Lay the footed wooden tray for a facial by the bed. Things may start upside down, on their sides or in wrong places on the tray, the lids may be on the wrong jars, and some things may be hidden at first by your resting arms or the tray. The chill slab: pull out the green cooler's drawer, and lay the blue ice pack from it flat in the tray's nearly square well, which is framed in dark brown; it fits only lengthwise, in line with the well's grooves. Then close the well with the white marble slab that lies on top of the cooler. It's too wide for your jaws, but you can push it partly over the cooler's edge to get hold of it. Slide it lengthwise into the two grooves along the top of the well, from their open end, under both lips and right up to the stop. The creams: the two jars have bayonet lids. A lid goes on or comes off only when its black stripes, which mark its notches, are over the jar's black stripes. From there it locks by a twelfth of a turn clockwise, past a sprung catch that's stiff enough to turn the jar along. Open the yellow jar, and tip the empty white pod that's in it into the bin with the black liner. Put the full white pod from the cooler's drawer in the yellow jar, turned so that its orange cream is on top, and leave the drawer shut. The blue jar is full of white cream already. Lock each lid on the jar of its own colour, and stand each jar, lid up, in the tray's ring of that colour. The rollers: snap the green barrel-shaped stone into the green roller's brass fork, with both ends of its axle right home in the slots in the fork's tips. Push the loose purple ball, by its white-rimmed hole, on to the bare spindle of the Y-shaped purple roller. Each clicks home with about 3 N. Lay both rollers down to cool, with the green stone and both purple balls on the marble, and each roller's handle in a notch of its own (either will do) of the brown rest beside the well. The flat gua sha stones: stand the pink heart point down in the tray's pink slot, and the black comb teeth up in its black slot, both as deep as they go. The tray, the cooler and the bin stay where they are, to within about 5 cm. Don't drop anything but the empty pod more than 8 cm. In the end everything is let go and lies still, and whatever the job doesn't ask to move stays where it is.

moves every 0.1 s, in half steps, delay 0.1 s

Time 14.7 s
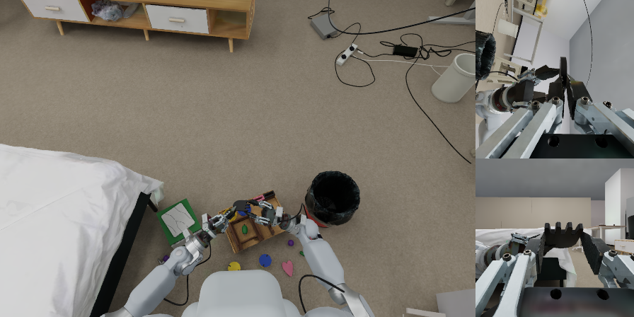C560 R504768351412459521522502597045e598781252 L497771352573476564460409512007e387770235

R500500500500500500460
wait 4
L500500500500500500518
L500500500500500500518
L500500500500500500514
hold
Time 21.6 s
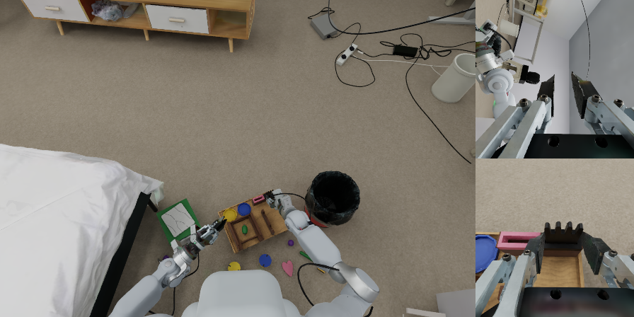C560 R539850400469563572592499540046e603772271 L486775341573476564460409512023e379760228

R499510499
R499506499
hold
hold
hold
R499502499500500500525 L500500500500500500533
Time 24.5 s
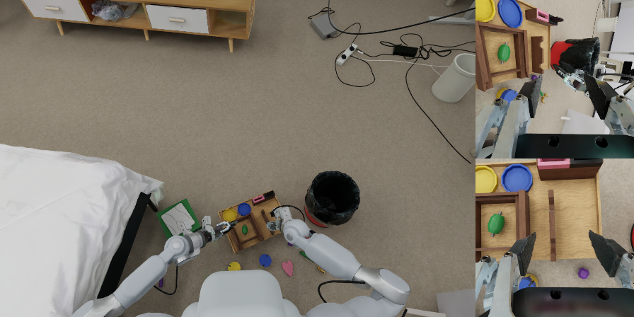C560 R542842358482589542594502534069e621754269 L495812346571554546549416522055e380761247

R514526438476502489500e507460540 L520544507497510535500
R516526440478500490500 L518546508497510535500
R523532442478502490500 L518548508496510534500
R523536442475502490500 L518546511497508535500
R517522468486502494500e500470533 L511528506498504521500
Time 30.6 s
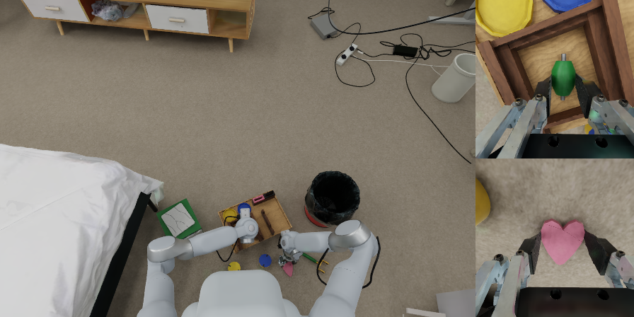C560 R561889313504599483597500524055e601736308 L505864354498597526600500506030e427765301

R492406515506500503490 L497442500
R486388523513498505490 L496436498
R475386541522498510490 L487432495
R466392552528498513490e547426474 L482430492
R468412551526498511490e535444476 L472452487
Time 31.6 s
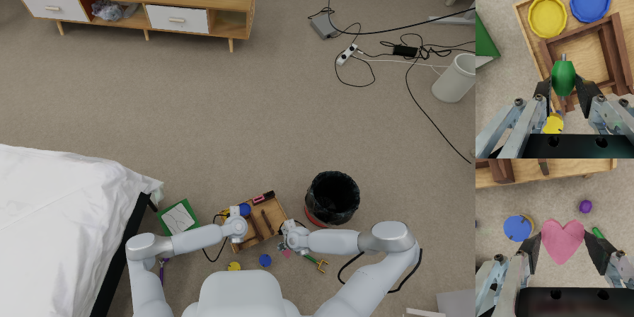C560 R554851330494599514596501527055e618713299 L494845350498596526600500506030e411756301

R474446551525498510490 L456514478
R472448552525498510490 L457524474500498500490e464486487
R472450555528498510490 L457528477e465486486
R477458548525498510490e515504478 L460526480
R474462548525498510490e514510482 L463532483
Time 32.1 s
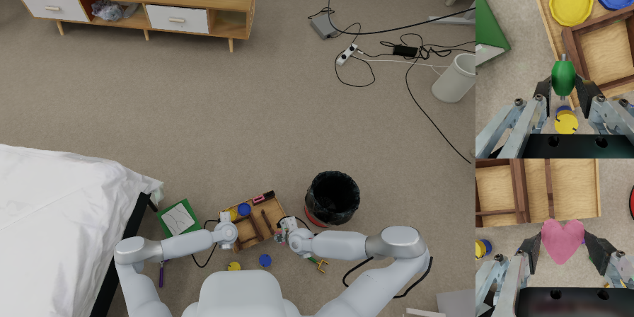C560 R548840342487593534596503529055e622710294 L484850346498596526600500507030e403754298

R472464555529498511490 L463544477
R477472543524498508490 L466540480
R477476543524498508490 L467546481
R470474557529498511490 L467554484500498500490
R478482541522500510490 L468546483
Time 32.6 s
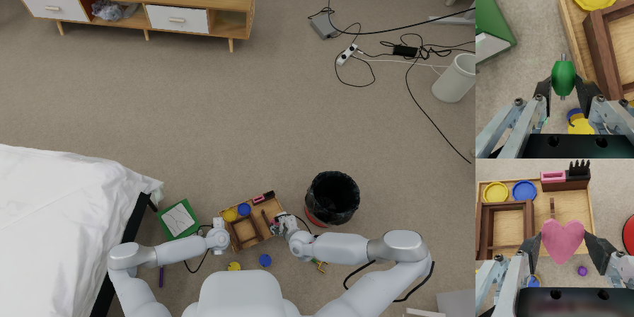C560 R542831356478580556595503533055e624713292 L476860342499596527600499507030e398755292

R481490544524498508490 L471546486
R473486560531498510490 L474552489
R481494542521498508490 L472544487
R481500542522498507490e487538509 L478544488e501520480
R475498561531498510490e478552515 L483548494e505524479
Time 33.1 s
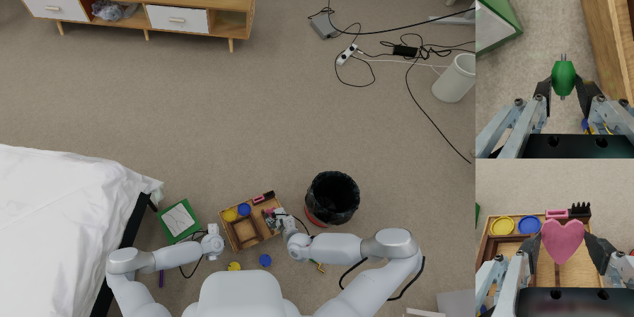C560 R536827368471563572594503535055e620718295 L469871339498596527600500508030e397757289

R482504543521500508490 L485540489
R485510543521500505490 L493530495
R475510558531498510490 L500532500
R481514544522498507490 L499528496
R491524538518500505490 L496524496
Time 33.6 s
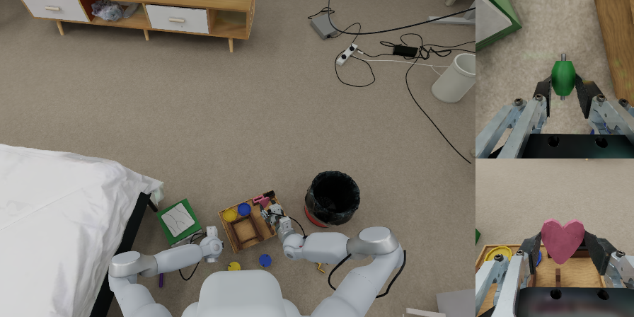C560 R530827380465543583593502538055e614729299 L467879339498596527600499508030e398761286

R485520543521500508490e476568492 L499520499
R486528538518498505490e477574483 L499520496
R497524532515502505490 L499518496
R498510521508502503490 L500510497
R495510515507500502490 L500510497
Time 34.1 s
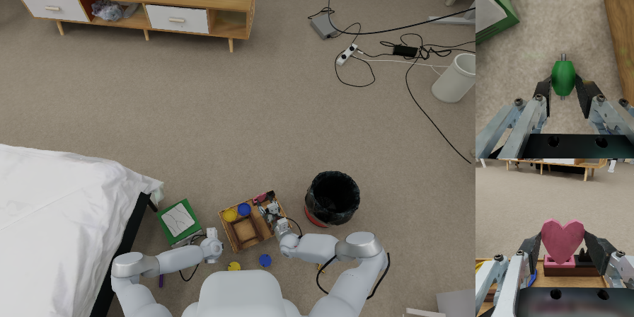C560 R527833389463528588592501539055e608743299 L467883338498596526600500508030e399762286

R496508517508500503490e496540474 L501512499
R495512515507500502490e496548469 L501514499
R502512514506502503490 L500512497
R501506516506502503490 L500510497
R495506513506500503490 L500510497
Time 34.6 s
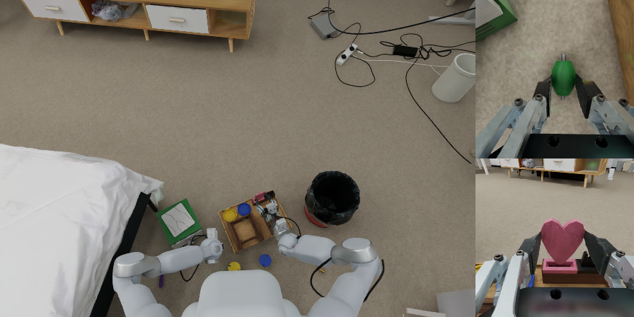C560 R525836392462522590592500539055e605752295 L467886338498596526600500508030e400763286

R495508513507500502490e491536476 L501510499
R498506510e499536469 L500508497
R505504506 L502504496
R504498504 L502502496
R501496504
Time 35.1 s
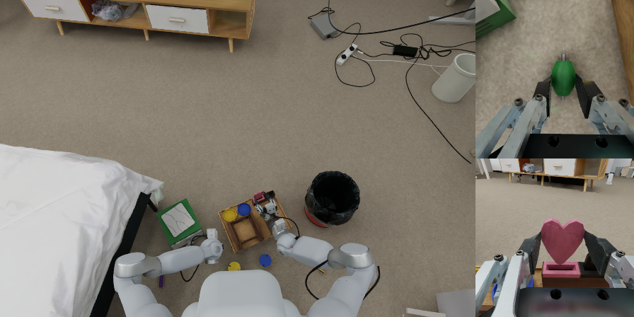C560 R524837394461518590592500539055e603757292 L466887338498596526600500508030e401764286

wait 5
R501510499497500497490 L501500501500498500516
R503520500495500494490 L501500501500498500516
R501536501 L500500500500500500513
R499548501e477542478
R500554497e475550469 L500480497
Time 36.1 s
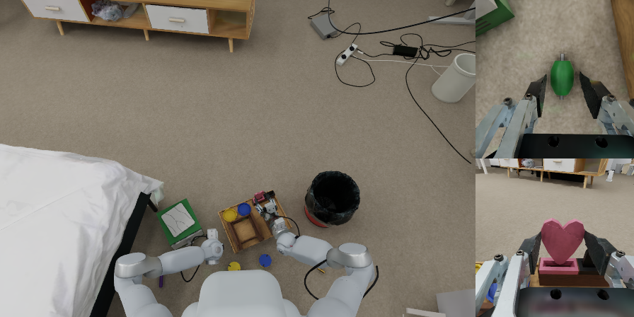C560 R524842395461521590592498540055e602759292 L467887338498596526600500508044e401764286

R507550499 L500464494
R507536502 L504458499
R503520500 L504474502
R501508501e498518480 L503480500
Re501518475 L501480499
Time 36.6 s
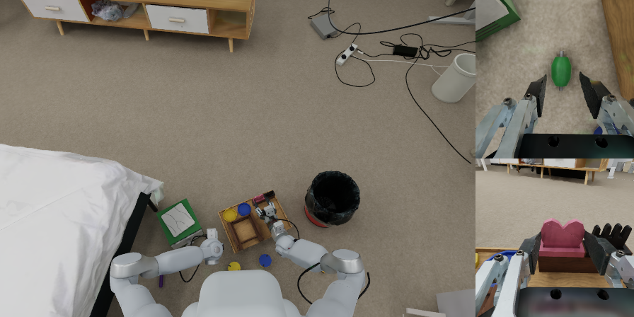C560 R524850394462521590592498540055e597766288 L467881336498596526600500508044e398762285

L501476501
L501480501
L501482501
L501482501
Re502514479 L501482501
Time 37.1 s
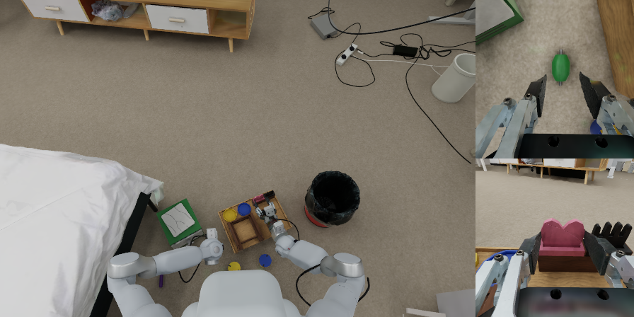C560 R524851394462521590592498539055e597768285 L467877336498596526600500508044e397760285

Re501516475 L500486503e495502491
L500492503e496504493
hold
hold
hold
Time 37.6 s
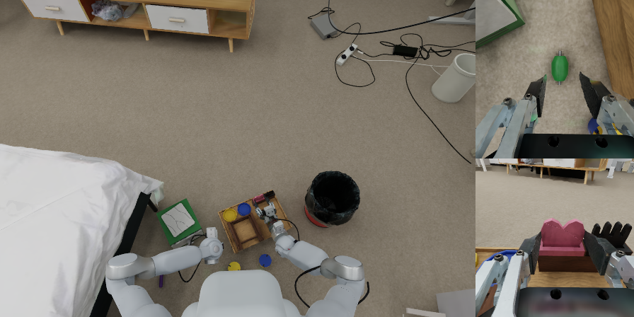C560 R524851395462521590592498539055e597770283 L467875336498596526600500508044e396760284

hold
hold
hold
hold
hold
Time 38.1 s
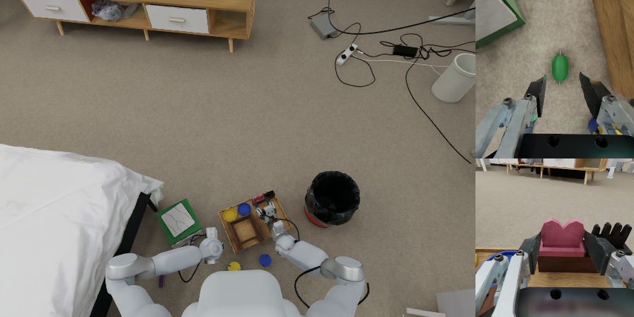C560 R524851395462521590592498539055e597770282 L467875336498596526600500508044e396760284

R500500500500500500514
R500500500500500500508
R500500500500500500506
hold
hold
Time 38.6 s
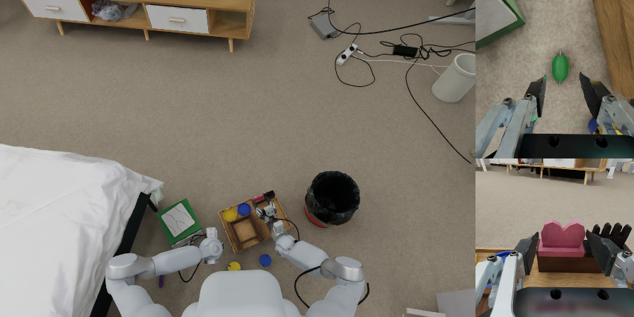C560 R524851395462521590592498539062e599769282 L467875336498596526600500508044e396760284

hold
R511490474
R522480450
R533458427499498499500
R528436415e585456442
R517452417494492500500e572460442
R508478422492488500500
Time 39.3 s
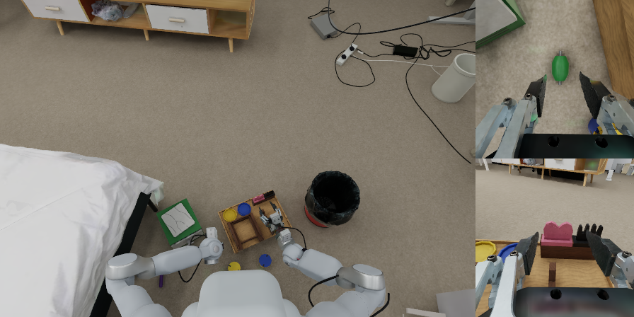C560 R530842380461522589591497541062e611763274 L467875336498596526600500508044e396760284

R512490427493486495500
R509496451496490496500
R507508448494490497500
R507512437493488495500e526480469
R515518424490486495500e530476462
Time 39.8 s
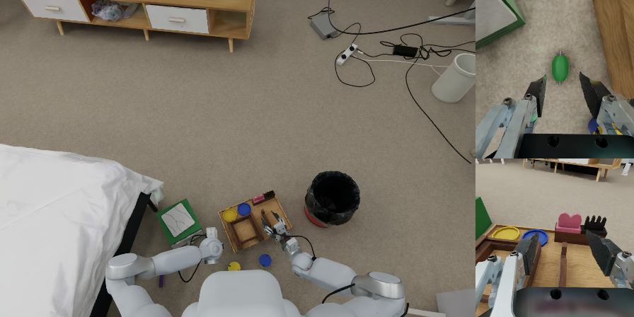C560 R532840365452528583586497550062e621755267 L467875336498596526600500508044e396760284

R509510451494492497500
R512510457496492496500
R510516442494490497500
R518524427492488494500
R508518447494490497500
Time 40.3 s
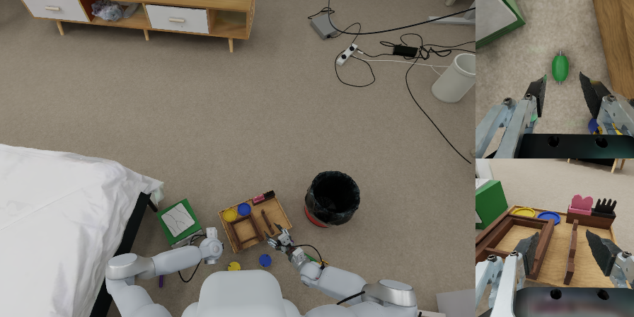C560 R535843352447533578582497558062e626751261 L467875336498596526600500508044e396760284

R508518452494490497500
R510524442493488495500
R516532429492488494500e513486472
R511522452494492497500e508494476
R512522457494494497500
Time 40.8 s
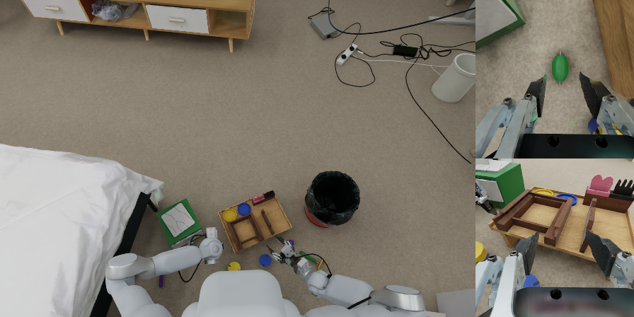C560 R536849337440540569575497566062e629747257 L467875336498596526600500508044e396760284

R514526450496490496500
R517538433493488495500
R514530452493492495500
R512530457496492496500
R512536448496490496500
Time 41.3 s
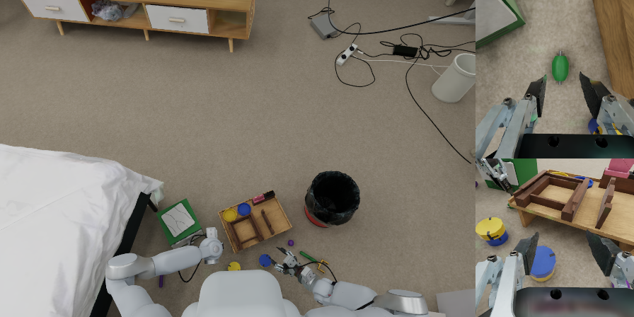C560 R538855324435545562568498573062e630746254 L467875336498596526600500508044e396760284

R516548434492490494500
R509532457494494497500e499506482
R505540473496496498500e491524484
R506552483499496499500
R509556483
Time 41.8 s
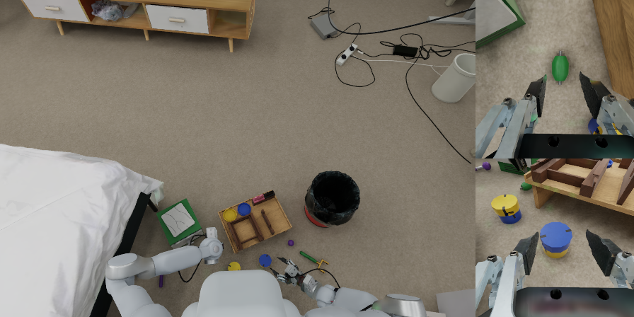C560 R540865313432549555563500578062e629749252 L467875336498596526600500508044e396760284

R512548486497498497500
R508530488
R504524496
R501524499e488522487
R503524497e487522482
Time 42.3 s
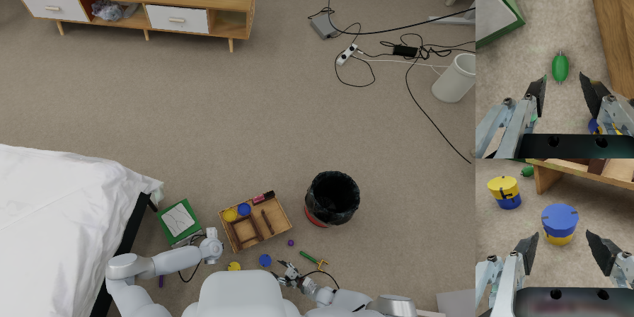C560 R541874311432550554562500579062e625755252 L467875336498596526600500508044e396760284

R507520502
R506518503
R501516501
R503516500
R504514502
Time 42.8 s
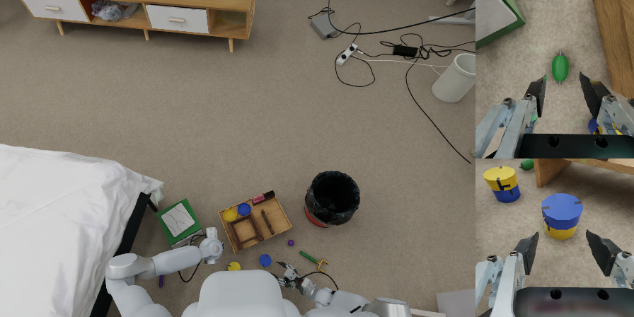C560 R541879311432550554562500578062e623759249 L467875336498596526600500508044e396760284

R504510502e494510487
R503504500e496506487
R504502502
hold
hold
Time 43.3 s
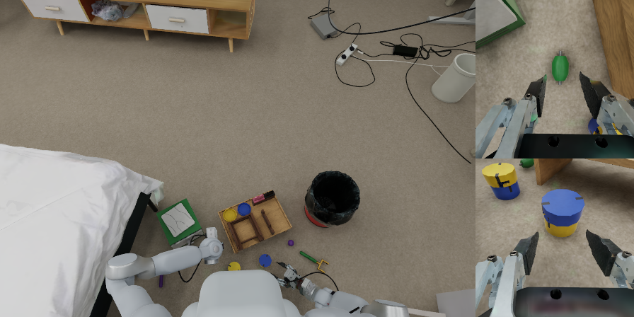C560 R541880310432550554562500579062e621760248 L467875336498596526600500508044e396760284

R487512515500500500523
R473522524500500500523
R475514523501500501517
R483512520501500499505
R486516521
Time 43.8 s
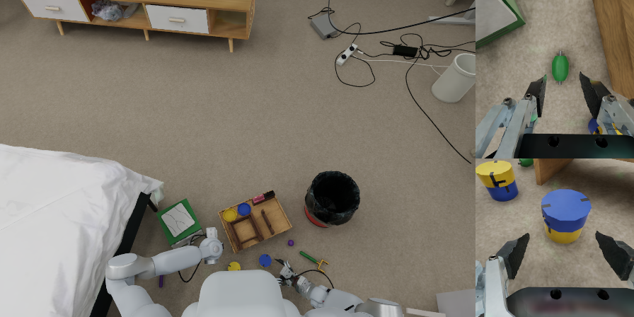C560 R537883313432550553562500579085e618764249 L467875336498596526600500508044e396760284

R481512520e480522493
R487508515e484518488
R494508511
R494510508
R491508508
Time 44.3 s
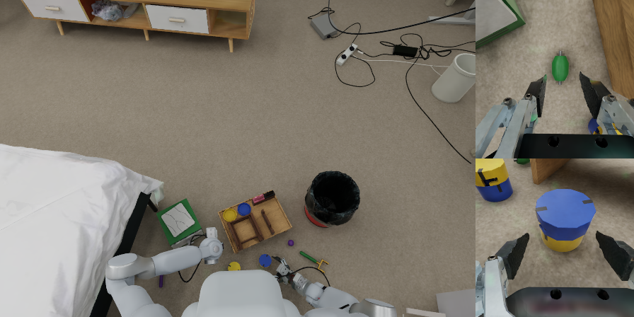C560 R533886317432550553562500579085e615768249 L467875336498596526600500508044e396760284

R491506511
R491506514
R494506511
R498502507e493508493
R501500504e496504490
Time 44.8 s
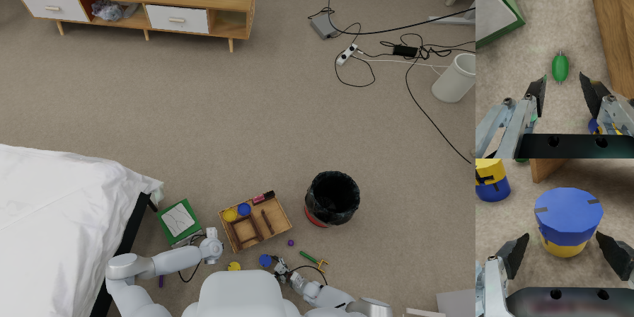C560 R531888318432550553562500579085e613770249 L467875336498596526600500508044e396760284

hold
hold
hold
hold
R500500500500500500460 L500500500500500500540
R500500500500500500460 L500500500500500500540
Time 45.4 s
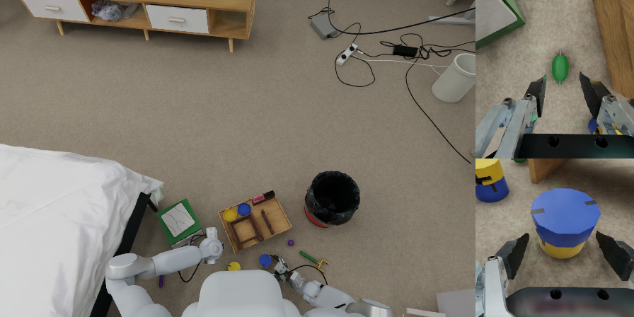C560 R531888319432550554562499579085e612770248 L467875336498596526600500508044e396760284

R500500500500500500460 L500500500500500500531
R500500500500500500460 L500500500500500500512
R500500500500500500460
R500500500500500500460
hold
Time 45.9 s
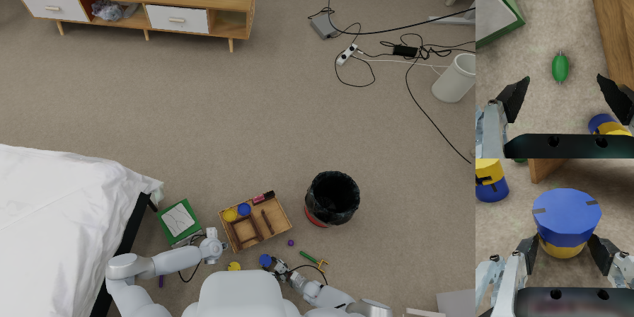C560 R531888319432550554562499579060e613770248 L467875336498596526600500508085e395760284

hold
R500472500 L506476495500498497500
R500444500 L513452491
R486410505507496502490 L526424487500498494500
R470394509511492501490 L536406486502498493500
R456414508517488498490 L535410485502498493500
R450440510521486497490 L535422485502498493500e488496490
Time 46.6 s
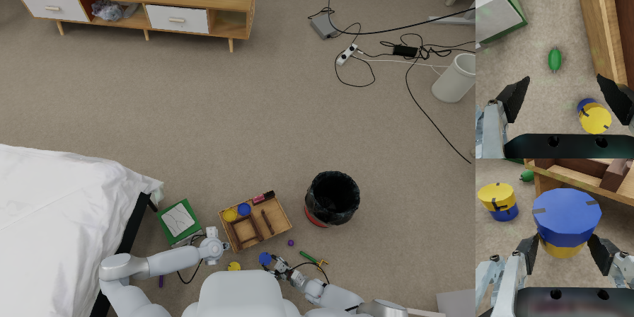C560 R529872319431550553558494581060e621762247 L471860332499597526599498511085e392757284

R451458509520486495490 L528432486502498493500e491498490
R454460512520488495490 L533436480502498493500
R451458512520486495490 L534436477502498493500
R451460509520486495490 L535436482502498493500
R453458511520486495490 L535436482502496493500
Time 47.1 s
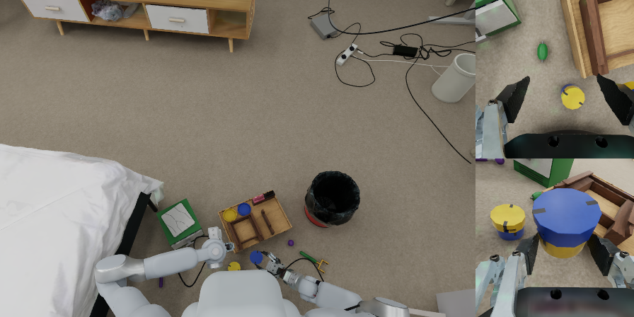C560 R519864320428545552548478585060e621760249 L477845328503596527599493513085e390756283

R451458509520486495490 L539438478502496490500
R454458512520486495490 L542440475502498490500e503484521
R456458511520488495490 L542448475500498492500e509484527
R460462509517488495490 L542458475502498493500
R463466507514490498490 L538468476502498493500
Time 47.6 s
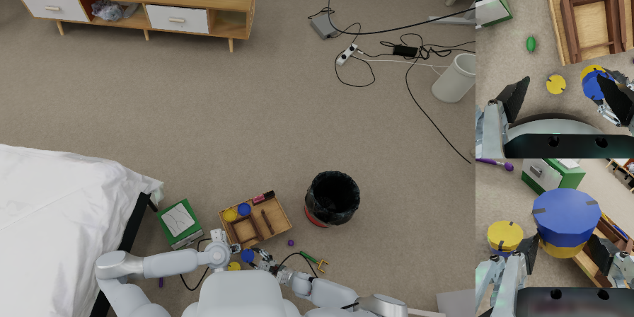C560 R508854322424540551534459584060e621761251 L486829322508595529598486517085e391753286

R470472509513492499490 L532474479502500493500
R480482505507494499490 L520484487e506476527
R483484505507496499490 L520494487500498497500e507472531
R483484505507496499490 L516498491501498499500
R483484502506496500490 L518502487500500497500
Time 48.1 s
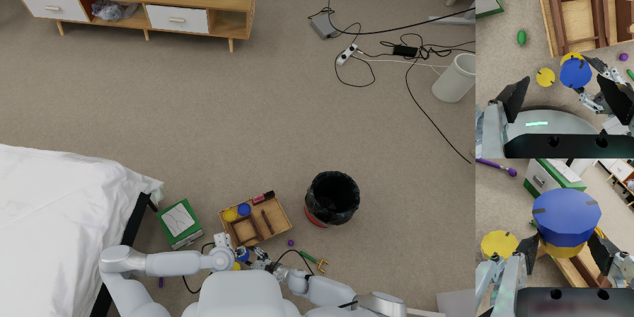C560 R502850323422538549528451583060e620761253 L492825318512595530597482519085e393751291

R486484502506496500490 L515502489
R487486504504496499490 L516502488500500497500e507480523
R487486504504496499490 L515502489502498496500e506474527
R486484505506496500490 L512500492
R489490502 L510502493
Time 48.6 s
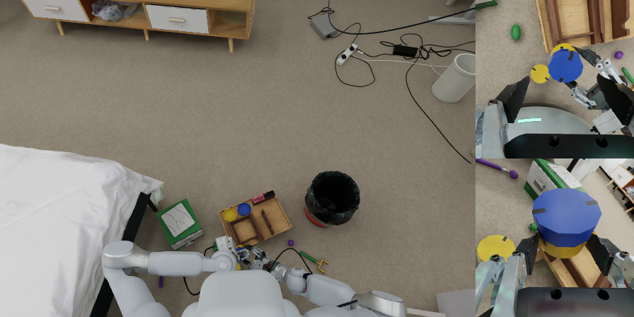C560 R500848324421537548525447581060e620762254 L496826316514594531596480520085e395749294

R493494501 L506500497
R496494501 Le499486511
R497494503 Le498486510
R497494503
R499496501
